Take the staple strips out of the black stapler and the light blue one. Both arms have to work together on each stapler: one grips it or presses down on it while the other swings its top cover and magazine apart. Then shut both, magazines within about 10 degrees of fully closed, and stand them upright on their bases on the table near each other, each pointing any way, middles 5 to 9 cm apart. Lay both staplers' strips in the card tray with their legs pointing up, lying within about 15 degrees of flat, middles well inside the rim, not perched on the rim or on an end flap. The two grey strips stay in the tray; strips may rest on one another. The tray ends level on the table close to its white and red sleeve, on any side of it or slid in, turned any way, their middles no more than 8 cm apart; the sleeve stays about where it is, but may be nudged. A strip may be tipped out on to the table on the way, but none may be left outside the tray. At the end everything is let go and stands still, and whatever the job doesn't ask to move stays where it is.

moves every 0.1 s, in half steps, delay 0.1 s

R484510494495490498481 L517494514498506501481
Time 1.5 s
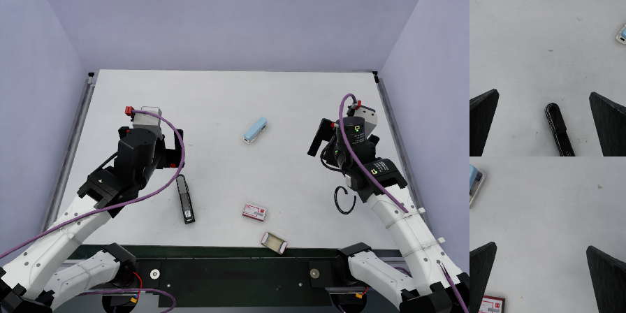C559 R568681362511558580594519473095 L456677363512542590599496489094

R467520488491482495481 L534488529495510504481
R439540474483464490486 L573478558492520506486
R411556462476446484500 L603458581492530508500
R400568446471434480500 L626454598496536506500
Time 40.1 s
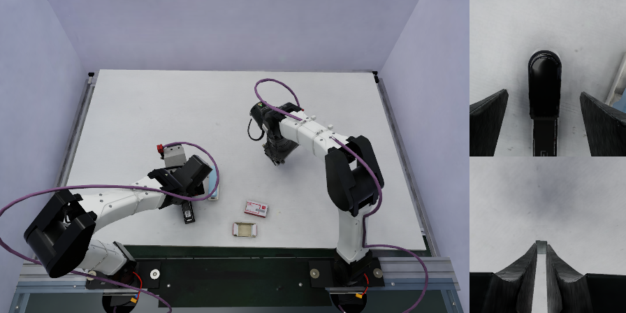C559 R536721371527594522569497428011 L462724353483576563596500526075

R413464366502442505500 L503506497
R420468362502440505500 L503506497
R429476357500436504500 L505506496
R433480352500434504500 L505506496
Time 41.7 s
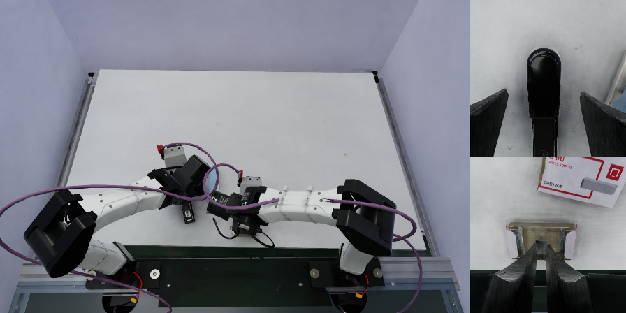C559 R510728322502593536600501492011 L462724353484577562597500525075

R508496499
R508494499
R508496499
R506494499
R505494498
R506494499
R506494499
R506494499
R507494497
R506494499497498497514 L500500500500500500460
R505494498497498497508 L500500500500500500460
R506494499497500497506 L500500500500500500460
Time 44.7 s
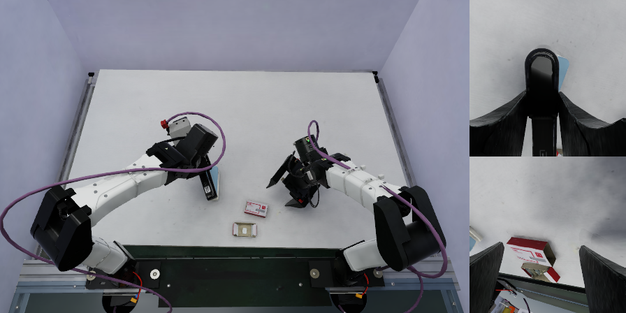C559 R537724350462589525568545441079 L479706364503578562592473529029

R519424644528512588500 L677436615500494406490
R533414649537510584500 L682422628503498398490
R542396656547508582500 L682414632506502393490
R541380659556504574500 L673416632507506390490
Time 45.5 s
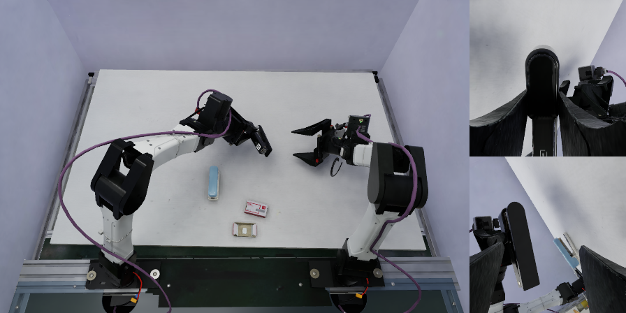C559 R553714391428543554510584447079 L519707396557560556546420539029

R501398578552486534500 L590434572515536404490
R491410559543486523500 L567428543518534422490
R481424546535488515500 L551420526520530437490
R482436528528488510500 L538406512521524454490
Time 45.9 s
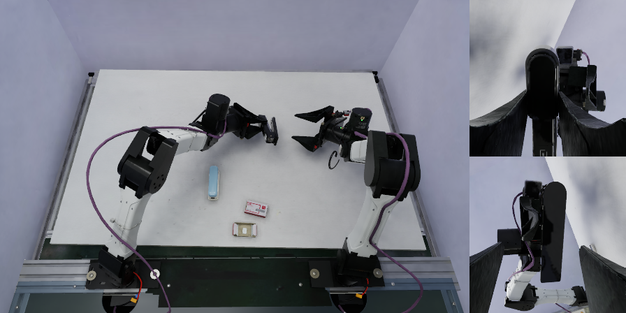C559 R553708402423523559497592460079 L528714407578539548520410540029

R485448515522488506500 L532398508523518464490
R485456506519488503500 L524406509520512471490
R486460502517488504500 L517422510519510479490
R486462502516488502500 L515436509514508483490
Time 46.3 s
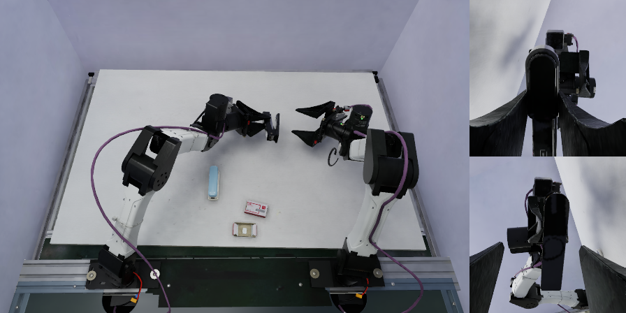C559 R553706405423519561494593464079 L531710407585528545512407536029

R486462502516488502500 L513438510514506483490
R486466502516488502500 L513440510515506485490
R486466502516488502500 L514440511515506485490
R485466500516488502500 L513442510513506485490
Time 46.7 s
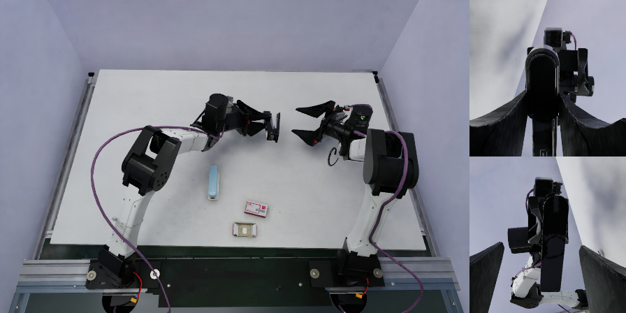C559 R553705405423518561494593464079 L531709407585527544511407536029

R487466499513488501500 L513442510513506485490
R487468499513488501500 L511444510513506485490
R487468499513488501500 L513444510513506485490
R487468499513488501500 L513442510513506485490
R487468499513488501500 L512444512513506485490
R487468499513488501500 L512444512513506485490
R487468499513488501500 L512444512513506485490
R487468499513488501500 L511444510513504485490
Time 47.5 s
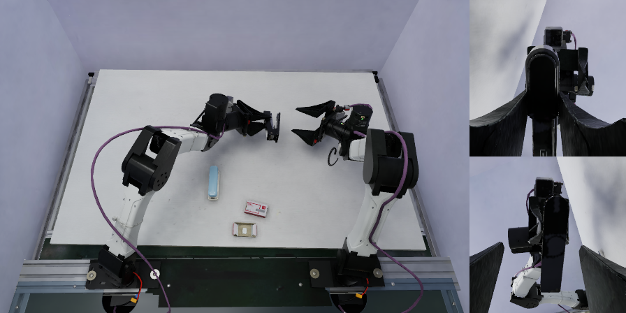C559 R553705405423518561494593465079 L531709407586527544511407535029

R487470501512488501500 L511446510513504485490
R491476500511492500500 L511450510512504488490
R496486500506496499500 L510460507510504489490
R499494498 L508462508509504490490
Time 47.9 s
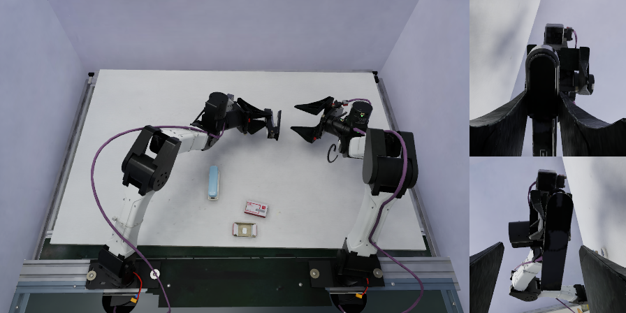C559 R552702405420515558495595468079 L532706408586525544509406534029

R500494500 L507466506509504492490
R500494500 L507466506509504492490
R500494500 L508468508509504492490
R500494500 L508468508509504492490
R500494500 L508468508509502492490
R500496500 L506468508509502492490
R500496500 L505470507508502492490
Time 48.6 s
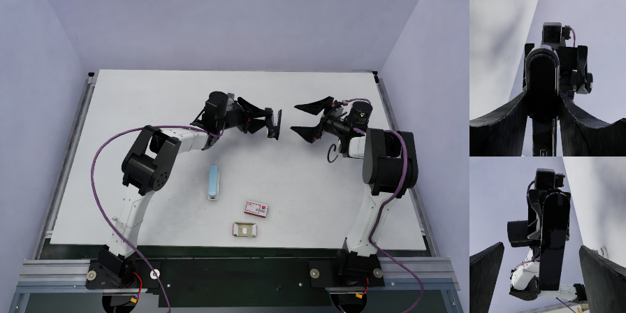C559 R552702405420515558495595469079 L532706408587524544509406533029

R500496500 L507470506508502492490
R500496500 L507470506508502492490
R500496500 L505470507508502492490
R500496500 L505470507508502492490
R500496500 L507470506508502492490
R500496500 L507470506508502492490
R500496500 L505470507508502492490
R500496500 L505470507508502492490
R485508505497498503500 L507470506508502492490
R470522511492496508500 L507470506508502492490
R448532525489494509500 L505470507508502492490
R434546538485496511500 L505470507508502492490
R442544538484500509500 L507470506508502492490
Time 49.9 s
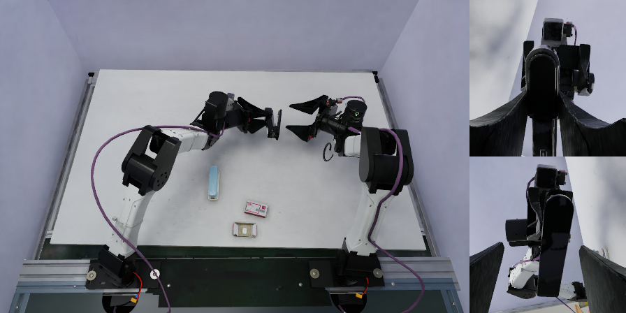C559 R546702407417513554495595470079 L532706408587524544509406533029

R457532536487506506500 L507470506508502492490
R484518529491510504500 L507470506508502492490
R502512525493510503500 L505470507508502492490
R509516520492510501500 L505470507508502492490
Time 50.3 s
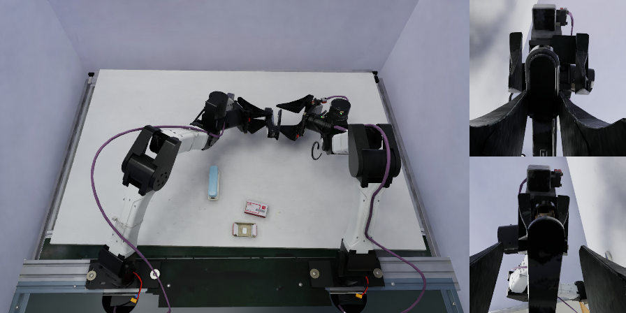C559 R538705409415512551494594467079 L532706408587524544509406533029

R509520516490510502500 L505472507508502492490
R511522515490510502500 L507472506508502492490
R510524513490508502500 L505474507508502492490
R510524513489508500500 L505474507506502493490
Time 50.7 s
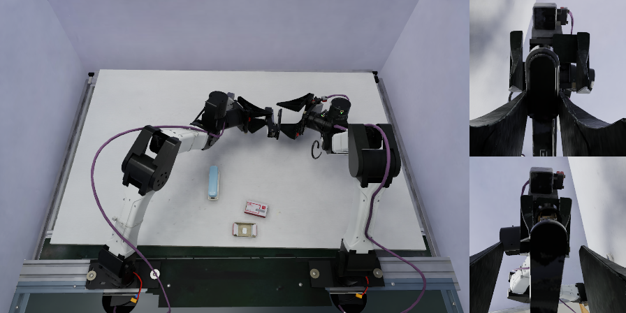C559 R538704410415512552493594468079 L532705408587523544508406533029

R509524511489508500500 L504476505507502495490
R510524513489508500500 L504478505507502495490
R509524511489508500500 L504480505507502495490
R509524511489508500500 L504480505507502495490
R509524511489508500500 L504480505507502495490
R509524511489508500500 L504478505507502495490
R509524511489508500500 L504478505507502495490
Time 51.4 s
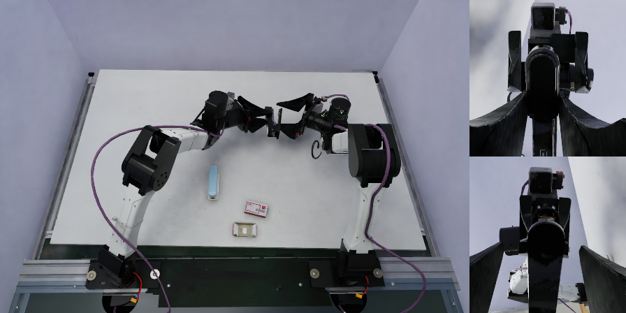C559 R538704410415512552493594468079 L532704408587522544508406532029

R509524511490508502500 L504480505505502496490
R508520509490506502500 L503484503505502496490
R507512506494504501500 L503486503
R506502504 L503488503
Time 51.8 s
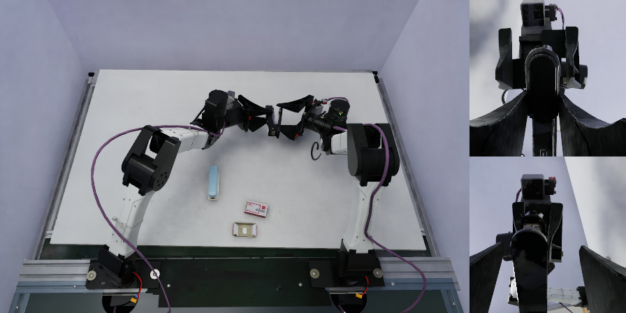C559 R539707411416513553492593465079 L533703408587521544507405531029

R505500502 L503488503
R505498502 L503488503
R505498502 L503488503
R505498502 L502490504
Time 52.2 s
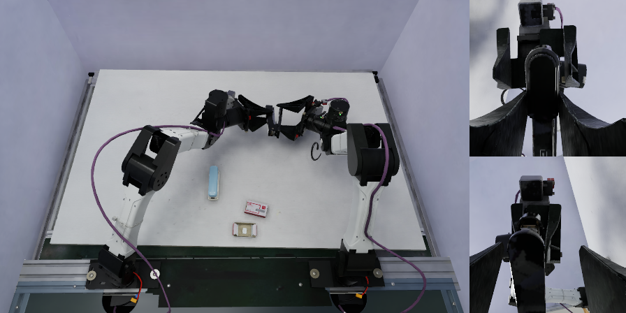C559 R539707411417514554492593464079 L533703408587521544507405531029

R505498502 L501494502
R505498502
R503498503
hold
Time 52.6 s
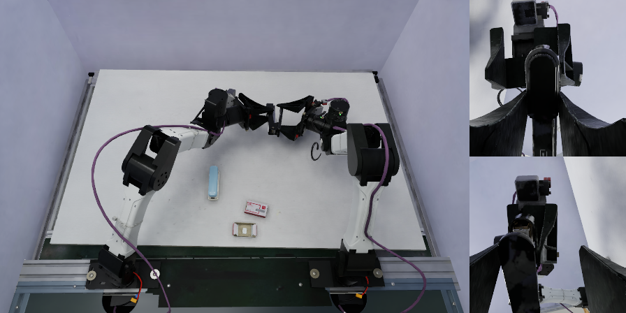C559 R539708411417514554492593464079 L533701408588519544506405529029

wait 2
R503488503502502499500
R504478505505502498500
R507468506507502495500
R507458506510502493500
R506458504511502495500
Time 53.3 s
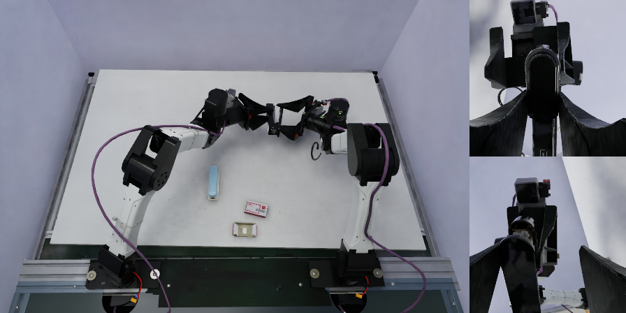C559 R539708412417515554492592462079 L533702408588519544506405529029

R505458502514502496500
R504464500514500496500
R504472500511500495500
R504472498511500495460
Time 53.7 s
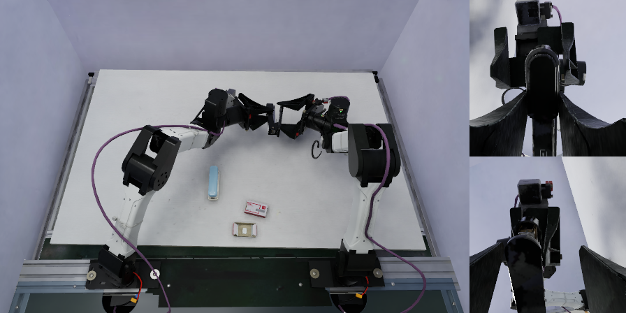C559 R539707412418516555493593463079 L533702408588519544506405529029

R504470500512500497460
R504468500512500497460
R502476495510498498460 L499490503
R502478495508498499463 L499488503
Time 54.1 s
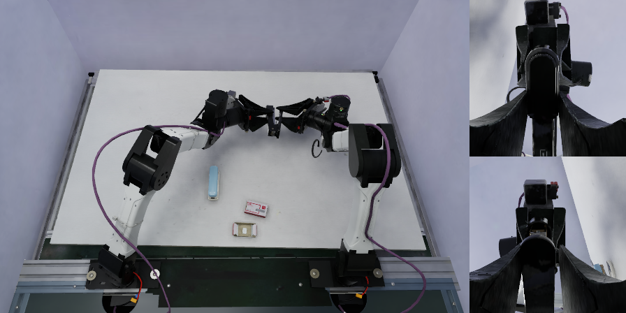C559 R539706413418516555494593464034 L533703408588520543507405531029

R501480493507498497469 L499486503
R501480493507498497469 L499486503
R501480493507498497469 L499486503
R516486491507506497490 L501494502504494500490
R527492488508514494490 L503500501505492502490
R552506479507530490490 L504512500507484506490
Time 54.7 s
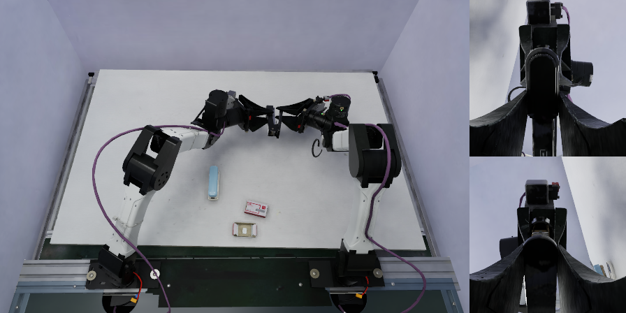C559 R540705413419516556494594465032 L533703408588520543507405531029

R574522470506542489490 L507528497506478508490
R587534464504550485490 L507540497507470512490
R591536463506554484490 L505540498510466513490
R588532462508556483490 L501538502513462514490
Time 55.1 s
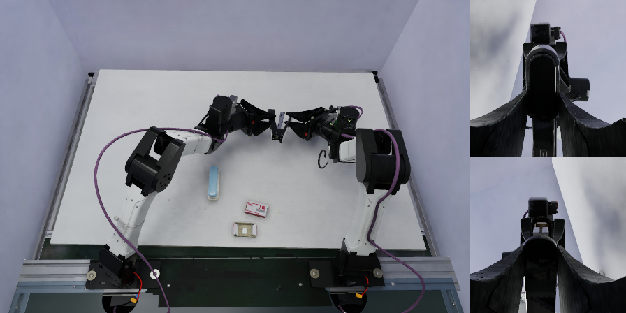C559 R549709409432520571492594466031 L535708406585522548507405531029

R587530460508558483490 L499534503515462513490
R584526457508558483490 L499532503514462516490
R581524456508558483490 L499528503514460516490
R577524451504558483490 L499528503512460517490
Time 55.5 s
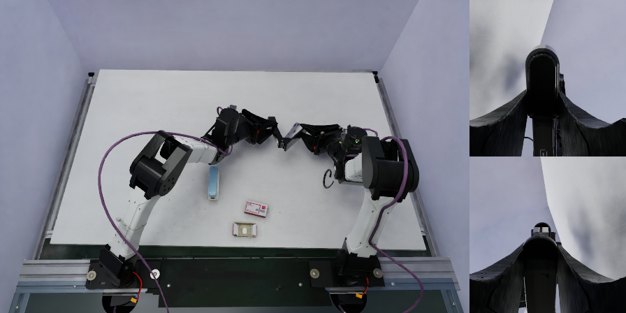C559 R561716402456526586490594467031 L537715405576526559509405530029

R575524447500560485490 L498528501510460518490
R569524444494558487490 L496528500504460520490
R567526438490558487490 L495530498501462522490
R558528438479554492490 L490530493490464526490
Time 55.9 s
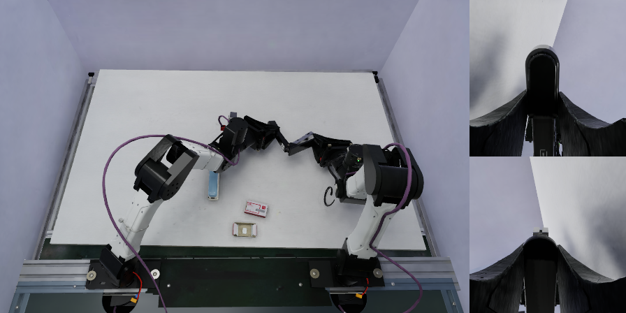C559 R572720395484530594487594468031 L539719404565530570512405529029

R548530435470550496490 L487530490483464531490
R532526444464540503490 L484522489476470535490
R523518453462532508490 L484510489473476538490
R510516458461522515490 L478506490467482540490
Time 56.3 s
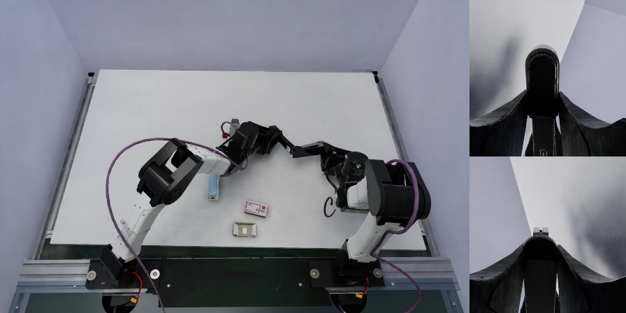C559 R580722388507542591484590460031 L541723402555539574515409538029

R499520463456512519490 L473508483463486540490
R487518471455504522490 L468508481460488537490
R480516474455500522490 L463506479460490537490
R478516475461498521490 L464504477464492533490
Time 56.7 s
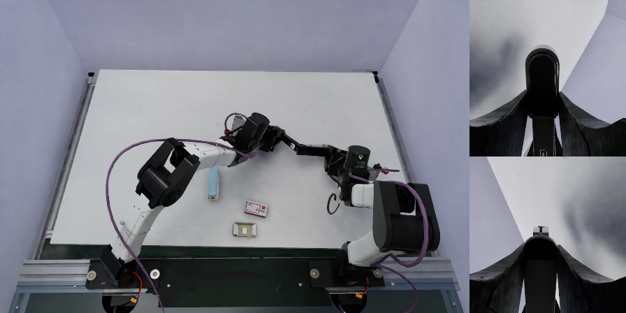C559 R582722385513557581475581447031 L542722402548555568523417551029

R478516475469496520490 L465506476469494529490
R478518475477494517490 L468512477477496523490
R481518478483494512490 L471514478484496518490
R484514483491494508490 L475510483489498514490
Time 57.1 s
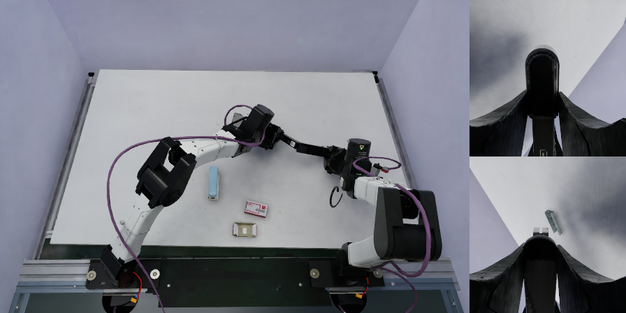C559 R581722383510567573470572438031 L540721401542567562529426560029

R486508489494494507490 L477504488494496511490
R488504492496494506490 L479500492497496512490
R488504492498494505490 L480498494497496512490
R486502493498494505490 L481498495499496512490
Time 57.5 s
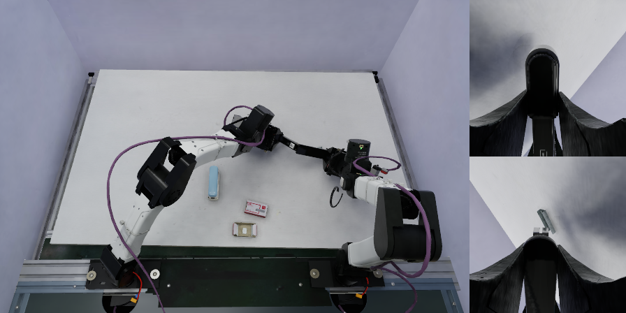C559 R581723382509569572469570436031 L540722399541569560530428562029

R487502495498494505490 L481496495499496512490
R489502494498494505490 L482496495499496512490
R489502494498494505490 L481496495499496512490
R487500495500494504490 L481496495499496512490
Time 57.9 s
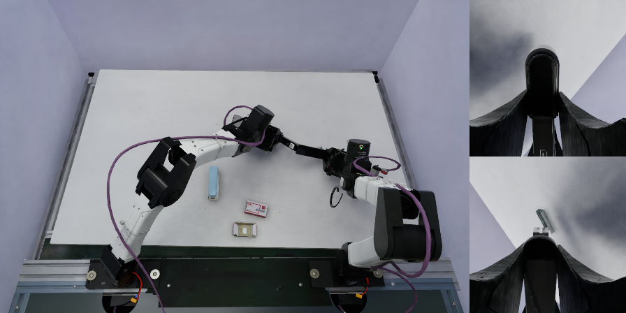C559 R580723382508569571469570436031 L540722399541569560530428563029

R489500496499494503490 L483496496500496509490
R489500496499494503490 L481496497500496509490
R489500496499494503490 L481496497500496509490
R489500496499494503490 L483496496500496509490
R489500496499494503490 L483496496500496511490
R489500496499494503490 L481496497500496511490
R489500496499494503490 L481496497500496509490
R489500496499494503490 L481496497500496509490
R490500498 L481496497500496511490
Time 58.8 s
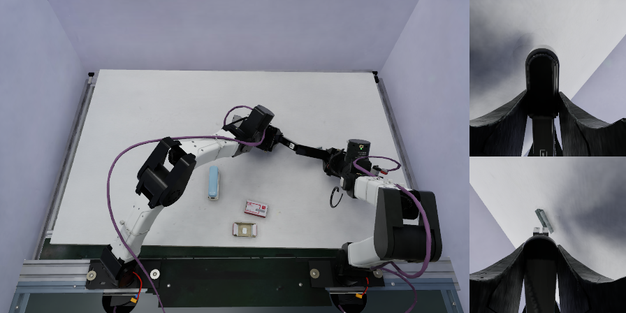C559 R580723382508570571469570435031 L540722399541569559530428563029

R490500498 L481496497500496511490
R493500499 L481496497500496511490
R493500499 L482496499500496511490
R493500499 L482494499500496511490
R494500501 L482494499500496511490
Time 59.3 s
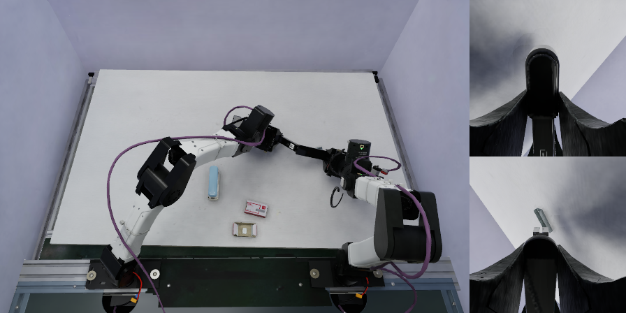C559 R580723381507570571469569435031 L540723399541570559530429563029

R494500501 L482494499502496510490
R494498501 L482494499502496510490
R494498501 L482494499502496510490
R494498501 L482494499502496510490
R494498501 L482494499502496510490
R494498501 L482494499502496510490
R494484501 L482480499502496510490
R496470502 L483464501502496510490
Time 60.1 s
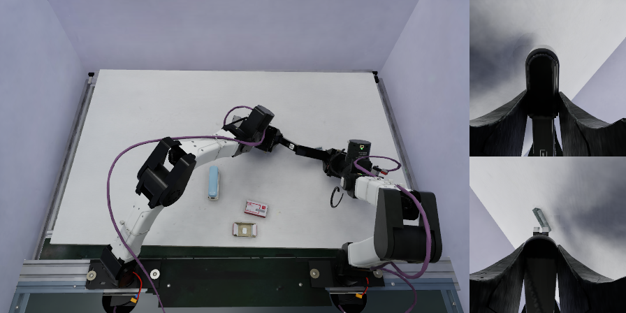C559 R580724381507571570469569434031 L539723399541570558531429564029

R485448520511486506490 L484444507505502498490
R476434539522476510490 L484428514510508487490
R457444560531460517490 L484438518510516474490
R442458571537448521490 L486454519511526465490
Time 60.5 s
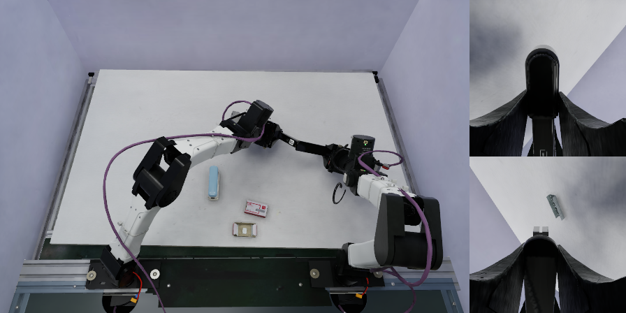C559 R578717383501567574471571436031 L538715400542568560529427562029

R428474580540440522490 L491472519513532459490
R425478579542438521490 L500478520516536456490
R420468576546436521490 L506470519522538455490
R417458575550436520490 L512460517526542454490
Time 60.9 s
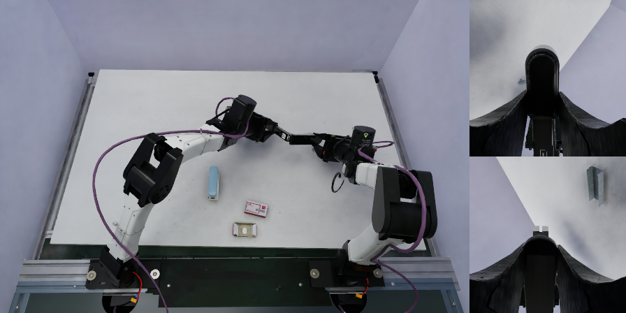C559 R568715394472555579478577439031 L535712403558559557522422558029

R412456569550434520490 L515462515528544455490
R408464560545434518490 L516472511526548456490
R402472551541434515490 L513482505525550458490
R395474544538434516490 L512484501524552461490
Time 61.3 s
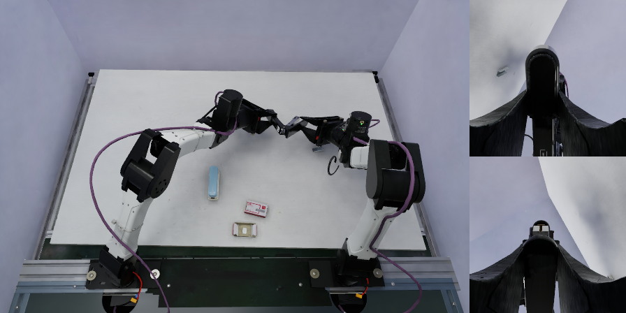C559 R557709407443533575487587452031 L535706408574540554515412546029

R396470532535436515490 L512480497526550465490
R399466524535438515490 L514474492528550468490
R417468510529448511490 L515476485524544474490
R430476500522458510490 L512484484520536480490
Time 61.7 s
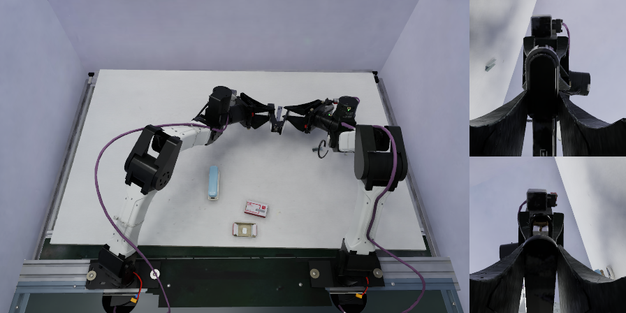C559 R544705415422518560494593463031 L534703411587523543508406534029

R453490492512472508490 L512496482511528486490
R467500490507484506490 L511506484507520490490
R477508493502490504540 L508512488501514493490
R478510490500490504540 L507514486502514495490
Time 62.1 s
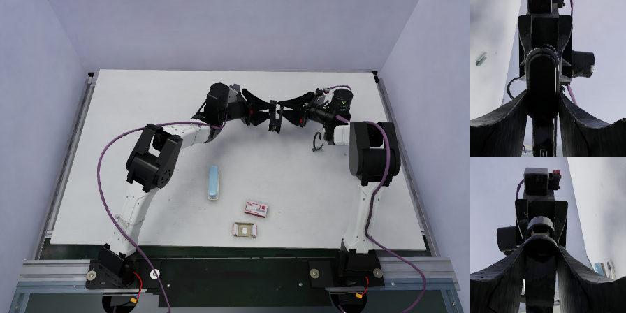C559 R540702416415512552496595470032 L535700410591517537506404528029

R478512490500492504540 L507514486500514496490
R485512500499498503518 L507516486500514496490
R490514507499502503514 L507518486498514496490
R493516510499504503508 L507518486498514496490
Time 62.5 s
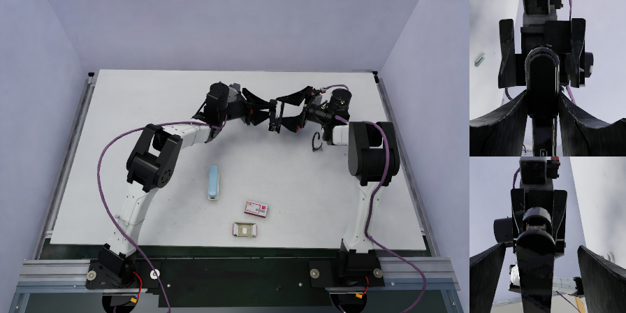C559 R538701413412511547496595470080 L535699411592515537505404527029

R493516510 L507520486498514496490
R494516511497506503500 L507522486498514496490
R494518511496506502500 L507522486497514497490
R512516503496506502500 L506522484497514497490
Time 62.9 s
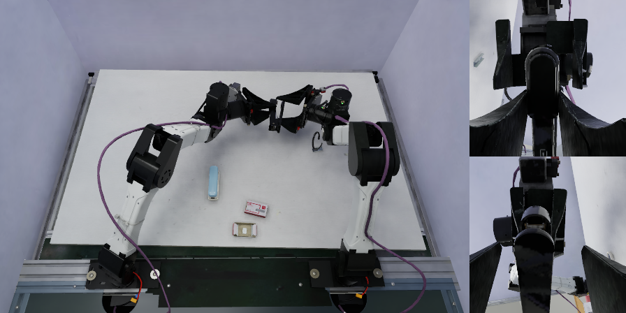C559 R538701413412511546496596471084 L535699411592515537505404526029

R528516494496506502500 L506522484497514497490
R546516515481520497500 L506524484497514497490
R559518535466534493500 L506524484497514497490
R557524560452550486460 L506524484497514497490
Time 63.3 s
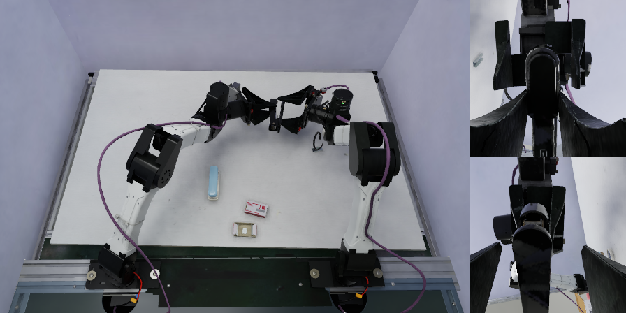C559 R540701413412512546496595468084 L535699411592515537505404526029

R546522580449560479460 L506524484497514497490
R536528582447562469468 L492526492497512499490
R538544577441564460494 L479522503500510500490
R540562552436562454500 L484524498506500519490
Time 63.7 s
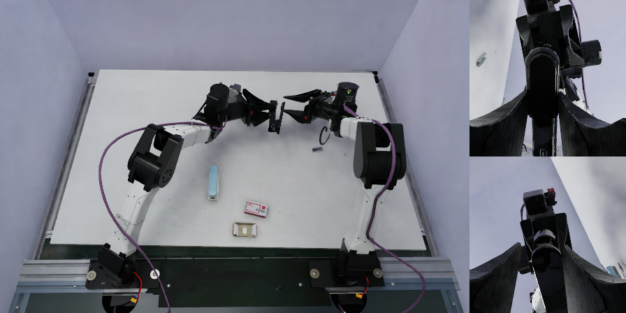C559 R546704421425531558495585448042 L535701411592515536505404527029

R544566531436558447500 L496530491512490536490
R550570500435554441500 L511540469517484558490
R558572479434550435500 L513534451520482572490
R569564453435544430500 L507520425524488581490
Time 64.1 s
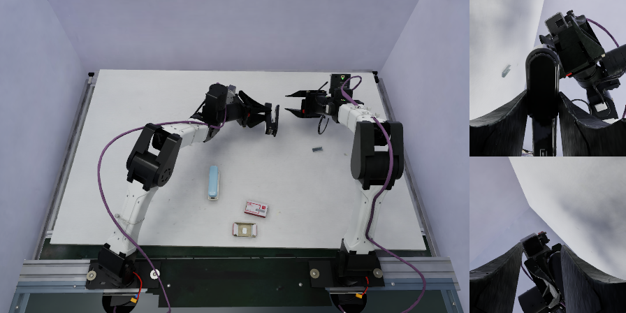C559 R550711426448562559497567426041 L532709413586528542519405525029

R577556436437540425500 L498512409528494584490
R584546413438532422500 L472520405526500589490
R590536397438528418500 L448538407523500593490
R597522381439520415500 L426550406520504596490
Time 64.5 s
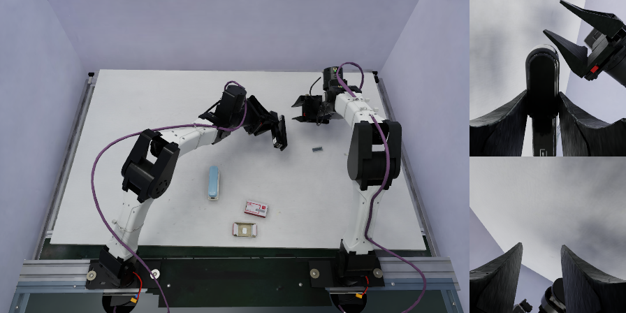C559 R557717419477588542502543410041 L536708402572549549550414512029

R602506373440516413500 L411554401516508598490
R602500375443510416500 L401544397516514598490
R601496377447504418500 L393530396516518598490
R584510407460502434500 L384518396516522596490
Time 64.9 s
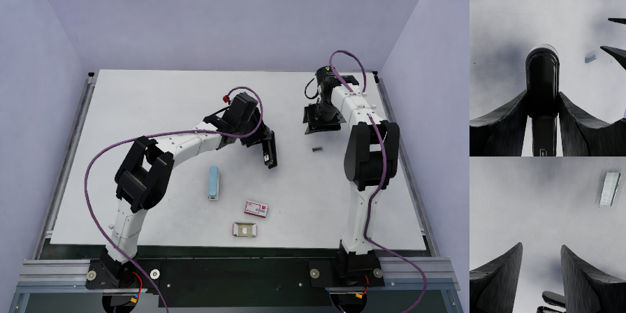C559 R567719404509598517508516402041 L527714391549569553581441503029

R565524434473502448500 L378512396516524596490
R547522462486502463500 L376516406513524590490
R536520473492502471500 L376522412512524587490
R530520478491502475500 L399534435507518567490
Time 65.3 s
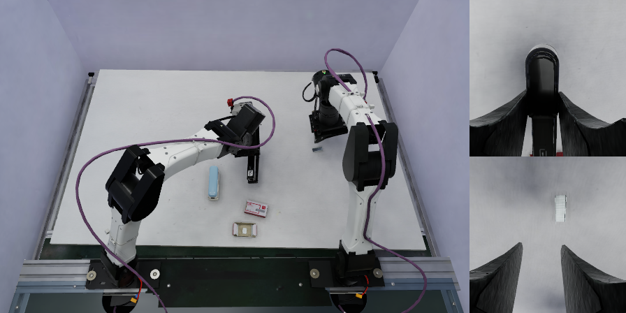C559 R572719397524597506510504401041 L516714380527579556596475489029

R527516482495502478500 L421544454502512549490
R526514484495502478500 L444534468501508532490
R526514484495502478500 L458520475500504524490
R526512484495502478500 L468510477501504517490
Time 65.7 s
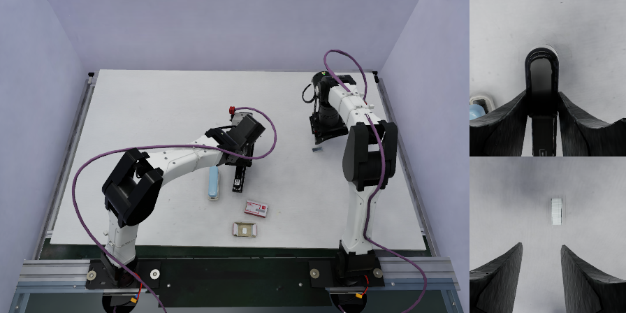C559 R573720396525597506510503401041 L508719375515581556598493483029

R524512485496502480500 L473506479500502515490
R524512485496502480500 L473506477499502513490
R524512485496502480500 L474506476499502513490
R524512485496502480500 L474506476499502513490
R524512485496502480500 L474506476499502513490
R524512485496502480500 L474506476499502513490
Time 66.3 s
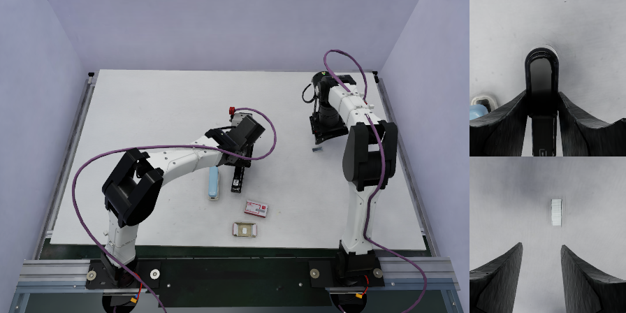C559 R573720396526597506510503401041 L508719375514581556598494483029

R522510486496502482500 L474506476499502513490
R518506492498502486500 L474506476499502513490
R516500497500502489500 L478502479499502512490
R513498501502504490500 L485494485499502507490
